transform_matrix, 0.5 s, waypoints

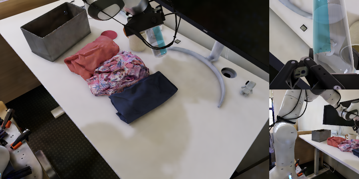R 779 -88 156, 62 6 -78, -62 66 -43, 65. Camera 232 -529 582, 46 44 -78, 72 -70 3
matrix: -0.489 -0.616 0.618 0.779 -0.751 0.657 0.061 -0.088 -0.444 -0.435 -0.784 0.156; gripper: 0.065

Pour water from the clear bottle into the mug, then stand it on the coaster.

matrix: -0.496 -0.598 0.629 0.784 -0.753 0.657 0.030 -0.093 -0.432 -0.459 -0.777 0.158; gripper: 0.025
